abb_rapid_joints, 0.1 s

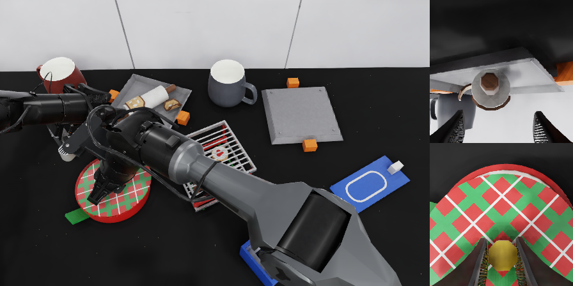R joints 52 131 -116 8 54 -13, 310 164 67, 17 43 -89, 90 -43 -4, 20. L joints 2 116 -74 -78 41 -69, 493 196 60, 54 -61 -58, 76 65 1, 55. Camera 16 -37 628, 56 0 -83, 1 -100 0
T_ROB_R: MoveAbsJ [52.3,131.4,-115.9,8.2,54.0,-13.3], vmax, fine, tool0;
T_ROB_R: g_MoveTo 20.0;
T_ROB_L: MoveAbsJ [2.0,116.1,-74.4,-77.5,41.1,-68.6], vmax, fine, tool0;
T_ROB_L: g_MoveTo 55.1;

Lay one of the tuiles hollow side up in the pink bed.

T_ROB_R: MoveAbsJ [52.5,130.6,-116.3,7.4,53.4,-12.6], vmax, fine, tool0;
T_ROB_R: g_MoveTo 0.0;
T_ROB_L: MoveAbsJ [1.5,116.2,-75.2,-76.7,41.9,-69.5], vmax, fine, tool0;
T_ROB_L: g_MoveTo 55.5;
